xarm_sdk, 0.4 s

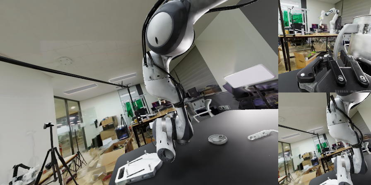R 723 247 139, 94 -33 7, -33 -95 0, 26. Camera 17 394 330, 98 -4 21, 3 -95 -32
arm.set_servo_cartesian([723.4, 246.7, 138.6, 1.4, -86.2, 159.5])
arm.set_gripper_position(262)

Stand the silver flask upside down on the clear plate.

arm.set_servo_cartesian([734.0, 242.2, 129.3, 2.6, -86.1, 153.9])
arm.set_gripper_position(242)
